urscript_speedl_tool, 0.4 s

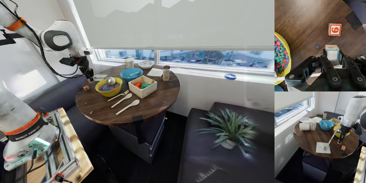R -380 304 598, 0 100 0, -83 0 55, 30. Camera 373, -6 60 80, 99 10 0

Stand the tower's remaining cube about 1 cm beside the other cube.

speedl(in_tool([0.020, 0.021, 0.049, 0.00, 0.00, 0.00]), a=5)
rq_move(255)
